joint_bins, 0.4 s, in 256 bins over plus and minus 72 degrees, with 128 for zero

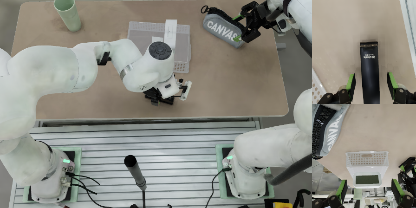R joints 9 -18 -17 -137 36 115 74, 455 -343 188, 6 58 -82, -99 10 0, 82. L joints -51 5 -9 -131 2 136 47, 254 -49 31, -1 0 -100, -96 29 0, 59. Camera -182 -28 1085, 35 -1 -94, -2 -100 0

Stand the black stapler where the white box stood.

128 128 128 128 128 128 128 255 128 130 128 128 128 130 128 175
